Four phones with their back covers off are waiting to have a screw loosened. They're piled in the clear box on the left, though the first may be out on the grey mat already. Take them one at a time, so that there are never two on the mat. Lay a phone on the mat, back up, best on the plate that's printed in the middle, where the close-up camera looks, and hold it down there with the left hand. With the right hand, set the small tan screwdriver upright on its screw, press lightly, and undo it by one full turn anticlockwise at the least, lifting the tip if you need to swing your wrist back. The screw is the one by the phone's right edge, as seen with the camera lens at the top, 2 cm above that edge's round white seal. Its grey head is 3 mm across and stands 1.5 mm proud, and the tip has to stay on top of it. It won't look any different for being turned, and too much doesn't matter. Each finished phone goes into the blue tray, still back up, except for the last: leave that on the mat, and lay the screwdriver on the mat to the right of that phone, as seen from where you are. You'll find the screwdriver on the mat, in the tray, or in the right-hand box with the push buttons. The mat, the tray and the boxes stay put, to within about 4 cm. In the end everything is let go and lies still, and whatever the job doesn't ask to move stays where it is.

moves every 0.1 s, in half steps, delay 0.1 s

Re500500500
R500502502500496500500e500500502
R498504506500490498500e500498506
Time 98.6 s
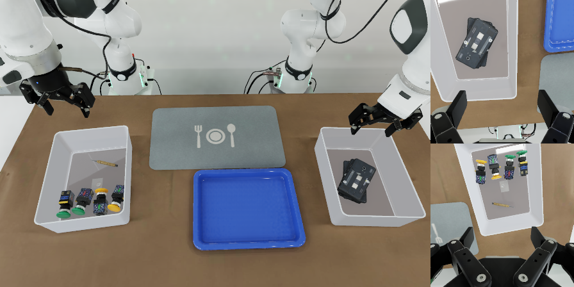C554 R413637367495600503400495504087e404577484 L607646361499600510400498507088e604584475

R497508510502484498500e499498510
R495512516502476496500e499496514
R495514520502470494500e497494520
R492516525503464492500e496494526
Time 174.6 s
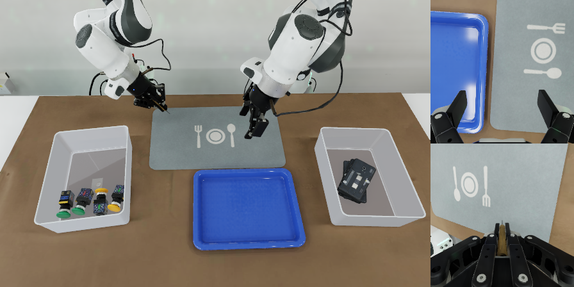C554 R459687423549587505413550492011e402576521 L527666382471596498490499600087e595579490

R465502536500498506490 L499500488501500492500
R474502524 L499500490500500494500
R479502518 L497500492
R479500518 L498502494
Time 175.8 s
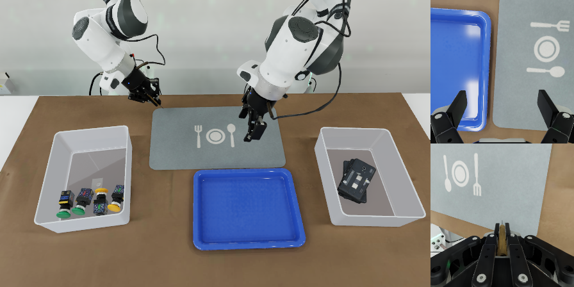C554 R454687427547588505412547490011e401578530 L526667380474597498490499600087e593580488

R502502496 L502498504
R502502496 L502498504
R502502496 L502498504
R502502496 L502498504
R502502496 L502498504
R502502496 L502498504
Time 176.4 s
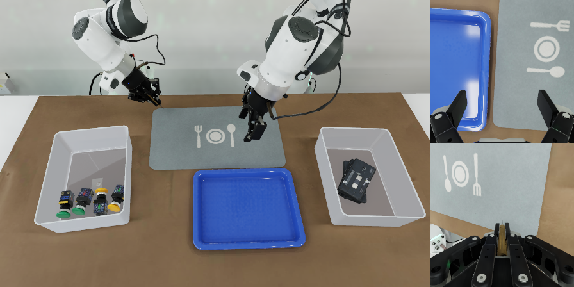C554 R454687427547588505412547491011e401578530 L526667380474597498490499600087e593580488

R502502496 L502500502
R502502496
R502502496 L502502502
R502502496 L502502502
R502502496 L526504498500494498500
R502502496 L551504492500488496500
R502500496 L600506481503478492500
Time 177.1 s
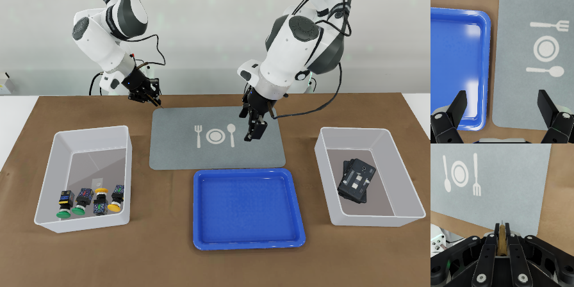C554 R454688427547588505412547491011e401578529 L528667380475597498488499599087e594579489

R502500496 L640506474505470490500
L667506470505464490500
L675506469505462488500
L673508471505460488500
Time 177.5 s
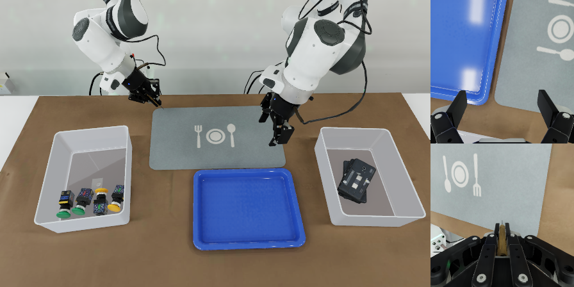C554 R455688427547588505412547491011e401578529 L547668376480598497475498597087e597579490

L669508472507460488500
L665510470507460488500
L665510468507460488500
L665510466505460488500
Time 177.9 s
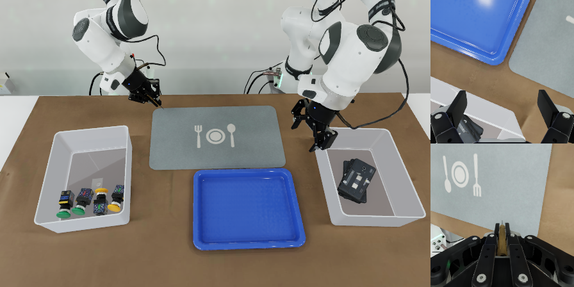C554 R455688427547588505412547491011e401578529 L577669371487599497453497588087e602578490

L665510462507462488500
L666510458507462486500
L666512452507462486500
L662520446507462486500
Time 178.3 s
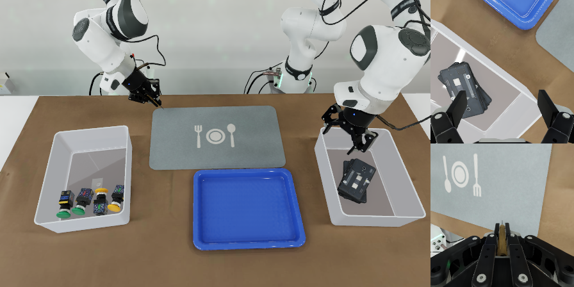C554 R455688427547588505412547491011e401578529 L602670369492600497436497577087e604579488

L659528442507462486500
L628558447507470486500
L598584453507478488500
L555608460505486490500
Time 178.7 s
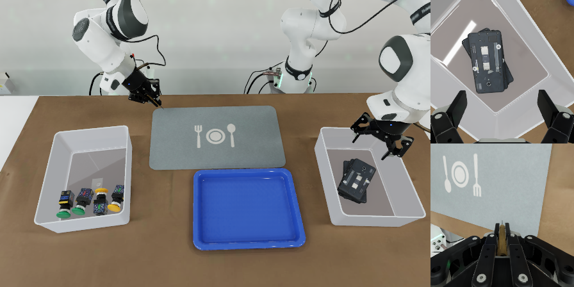C554 R455688427547588505412547491011e401578529 L623675366497600500424498565087e606581481

L529624462502492494500
L512628467
L504628474
L499602480
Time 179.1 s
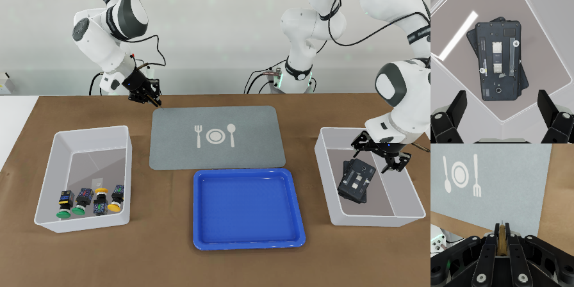C554 R455688427547588505412547491011e401578529 L627693363501600502422500562087e605585473

L497578482
L495544482
L493522481496502504500
L493510481494502504500
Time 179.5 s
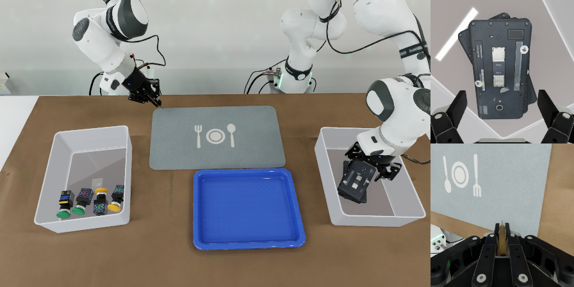C554 R455688427547588505412547491011e401578529 L628701363502600503421500562087e604587469

L493508481494502504500
L493508483496502504500
L493510485496502504500
L495510488
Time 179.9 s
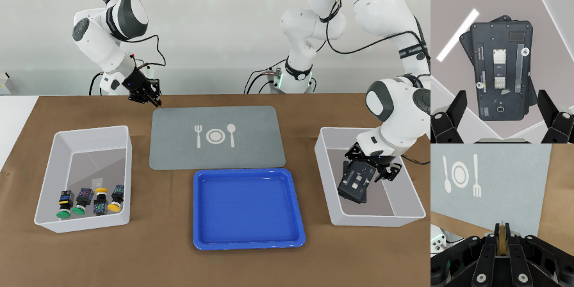C554 R455688427547588505412547491011e401578529 L627701362501600501421500562087e604587469

L499510490
L501508492
L502506496
L502502496
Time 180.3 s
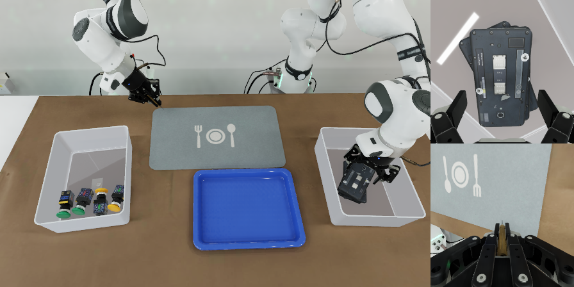C554 R455688427547588505412547491011e401578529 L626702361500600500422500562087e604588469

L502498496
L502496496
L500496496
L500496496
L500496496
hold
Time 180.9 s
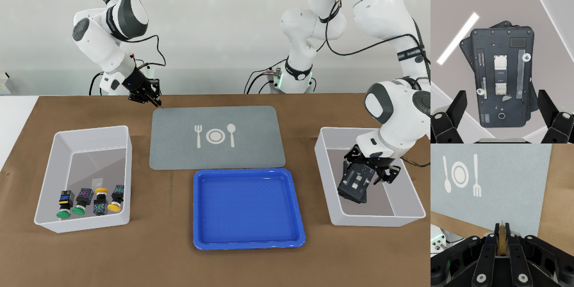C554 R455688427547588505412547491011e401578529 L627703361500600500422500562087e604588468

hold
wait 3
L500506502
L500512502
L500518502
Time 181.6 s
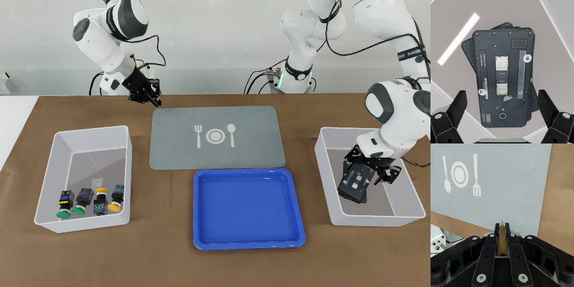C554 R455688427547588505412547491011e401578529 L627703361500600500422500562087e604588468

L500522502
L500524500
L500524498
L500522498
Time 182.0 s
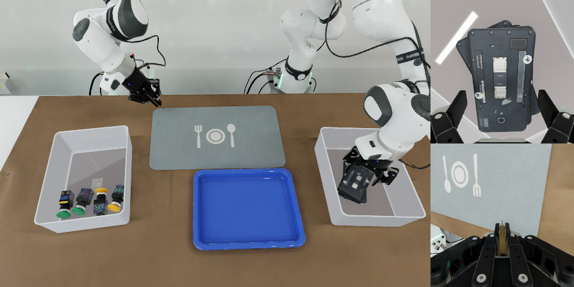C554 R455688427547588505412547491011e401578529 L627705361500600501422499562087e604589467

L500522498
L500514498
L500508498
L500504500
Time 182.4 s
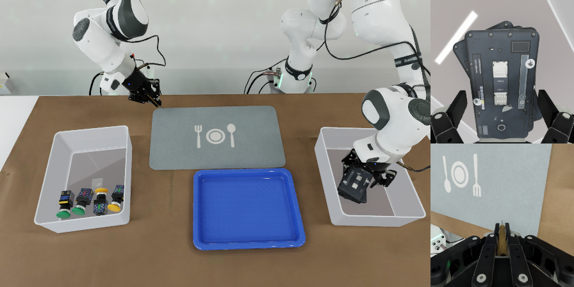C554 R455688427547588505412547491011e401578529 L627708361500600502422499562087e604590465

hold
hold
L500502500498500500460
L500502500498500500460
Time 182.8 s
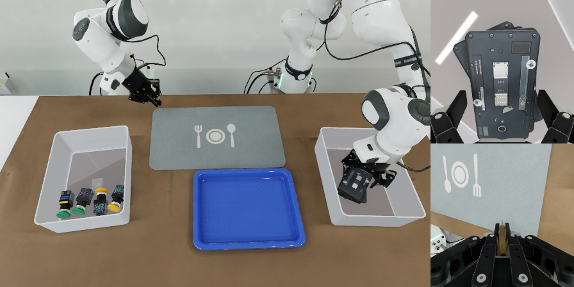C554 R455688427547588505412547491011e401578529 L627708361500600501422500562085e604590465

L500502502498500502460
L502502504500500500460
L502502504500500500460
L502502504500500500460
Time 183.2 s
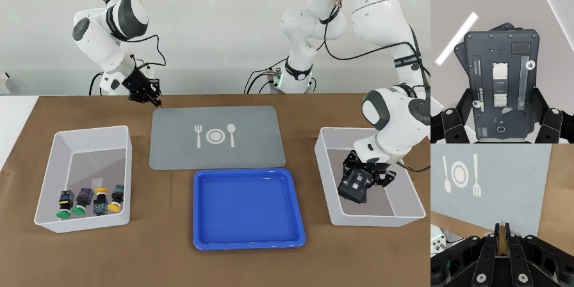C554 R455688427547588505412547491011e401578529 L627708360500600501422499562075e604590465

L502502504
L502502504
L502502504
L502502504
L502502504
L502502504
L502502504
L502502504
L502502504
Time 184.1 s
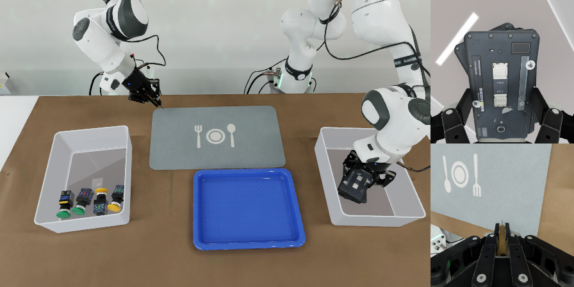C554 R455688427547588505412547491011e401578529 L627708360500600500422500562075e604590466

L500502504
L500502504
L500502504
L500502504
L500502504
L500502504
L500502504
L500502504
L500476504
L500450504
L500396504
L500342502
L488300501500494498490
L480280503498490496490
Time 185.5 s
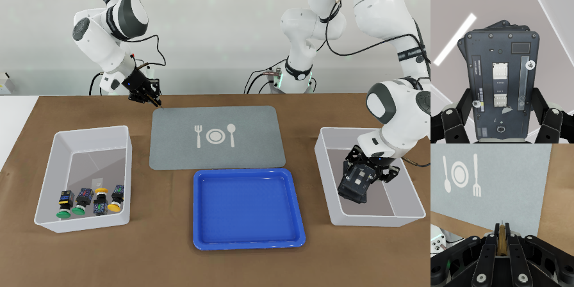C554 R455688427547588505412547491011e401578529 L626696362497600501422497562075e604586471

L436322523500464494490
L393370542501442492490
L357428560503424492490
L338464570503416492490
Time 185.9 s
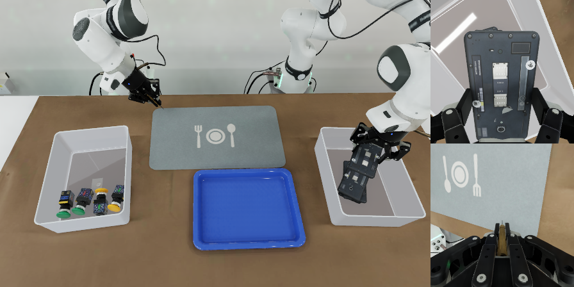C554 R455688427547588505412547491011e401578529 L615675365497600500410497543075e605581482

L336482580503412492490
L342484580501412492490
L348482577498410494490
L352480575496410494490
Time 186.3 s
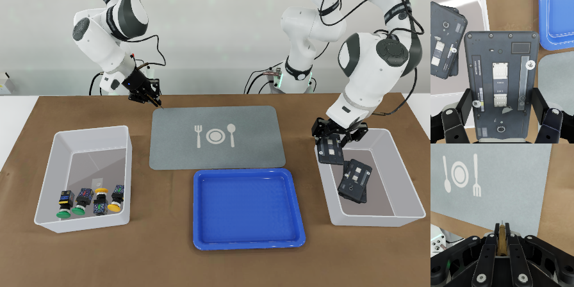C554 R455688427547588505412547491011e401578529 L588677377497600503400497500075e603578491

L354484573494410494490
L354490571495410492490
L354500569495410492490
L355510565495412492490
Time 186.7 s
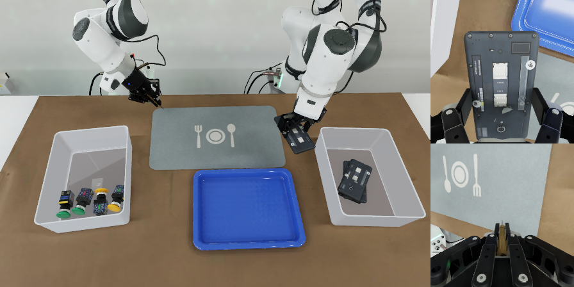C554 R455688427547588505412547491011e401578529 L564679390497600503410499456075e601577496

L357522562494414494490
L357530560494414494490
L357536556494414494490
L354542551496414494490
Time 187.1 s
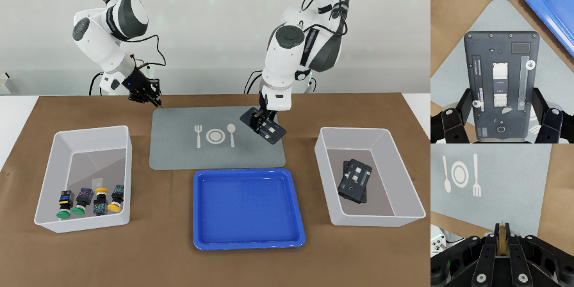C554 R455688427547588505412547491011e401578529 L541686402498600502437500422075e597577497

L350546547496416494490
L346550545496416496490
L344550543496416496490
L343548540496416496490
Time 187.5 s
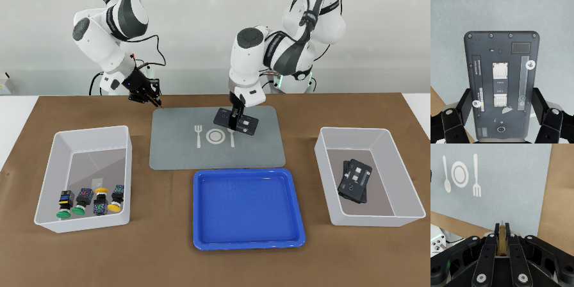C554 R455688427547588505412547491011e401578529 L523695412498600502470502405075e592578495

L364554526496430494490
L383560511494442496490
L423554490494464496490
L452544476494478496490
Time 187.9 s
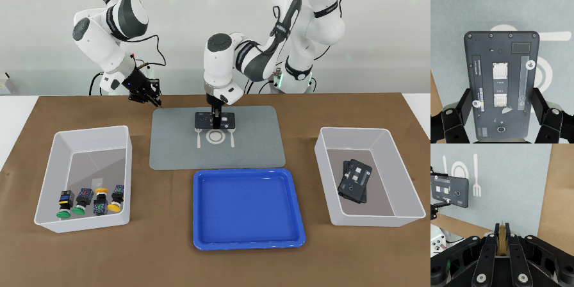C554 R455688427547588505412547491011e401578529 L504707422499600502505502400075e583582489

L470518470494488498490
L476496468494492498490
L478482470494494498490
L478476472494496498490
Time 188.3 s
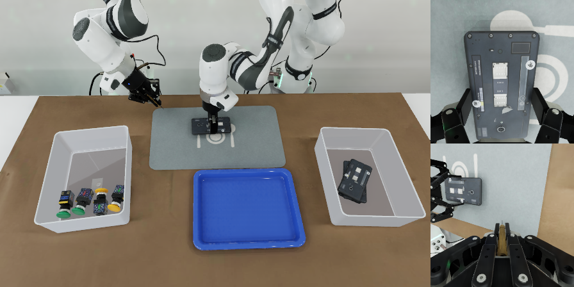C554 R455688427547588505412547491011e401578529 L503713421499600503508503400075e580584485

L480476472494496498490
L480478474494496498490
L484480479494496496490
L487488487
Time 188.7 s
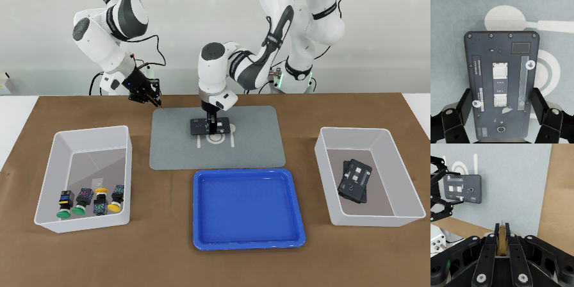C554 R455688427547588505412547491011e401578529 L502710419499600500510500400075e579584485

L490496495
L496502500
L500504500
L504504500
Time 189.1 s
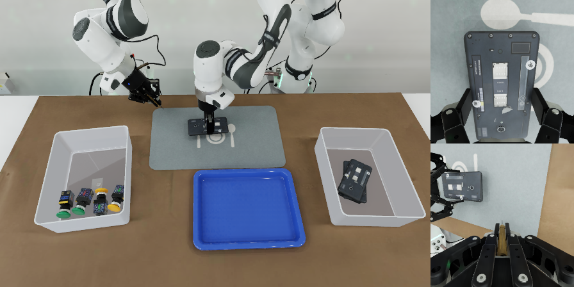C554 R455688427547588505412547491011e401578529 L500710418500600500510500401075e578585485

L504500500
L502498502
L502496502
L502496502
L502496502
L502496502
L502496502
L502506502
L502514502
L502522502
L502528502
L502530502
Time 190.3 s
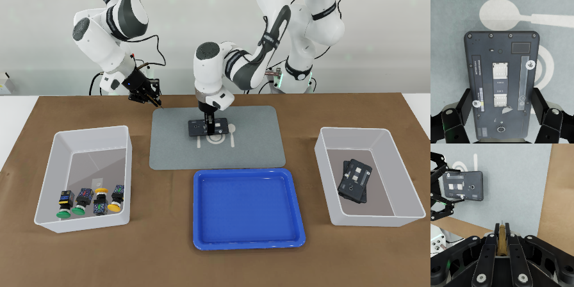C554 R455688427547588505412547491011e401578529 L501711418501600500510500401075e578585484

L500530502
L498524500
L498518500
L500514500500500504514
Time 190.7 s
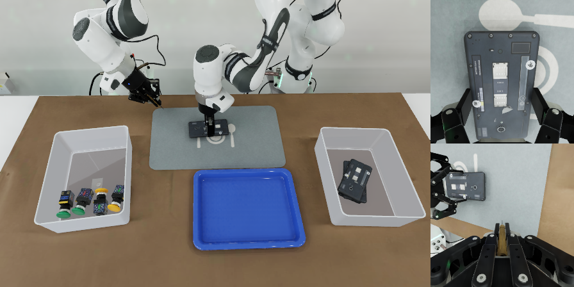C554 R455688427547588505412547491011e401578529 L501713418501600501510500401075e577586483

L500512500500500504513
L500512500500500504513
L500512500500500502507
L502510502
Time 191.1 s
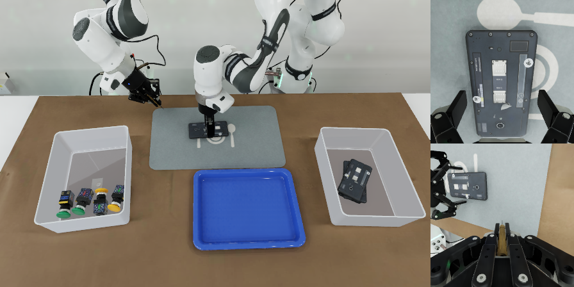C554 R455688427547588505412547491011e401578529 L500714418500600500510500401087e577586483

L500508502
L500504502
hold
hold
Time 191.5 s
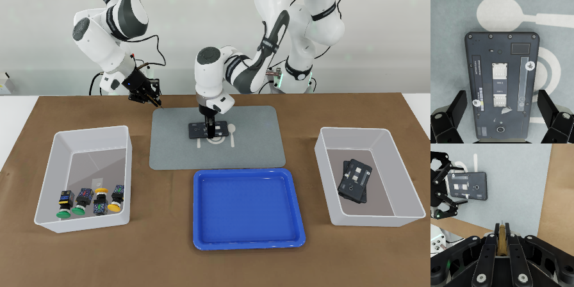C554 R455688427547588505412547491011e401578529 L501715418500600500510500401087e577586483

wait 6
L498478500
L498456500
L502442500496526506500
L506432502493550510500
L514446507489586515460
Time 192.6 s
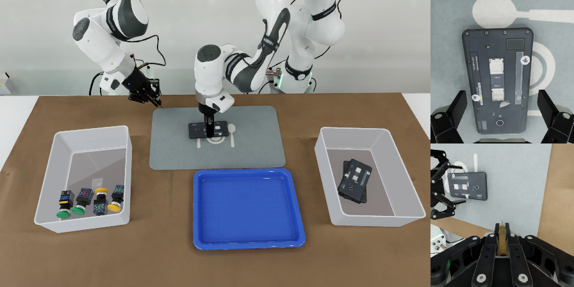C554 R455688427547588505412547491011e401578529 L500711417499600498503499400087e578585484

L521466512485602519460
L527484512487584515460
L531496514487586515460
L523496514489566511460
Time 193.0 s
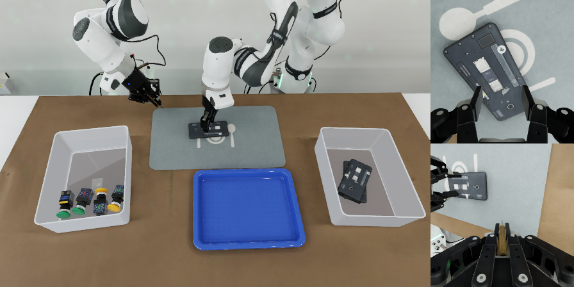C554 R455688427547588505412547491011e401578529 L501707416488599495455490411044e583582488

L517494513487574513460
L515492511489562511472
L517490513487572513488
L517490511489562511500
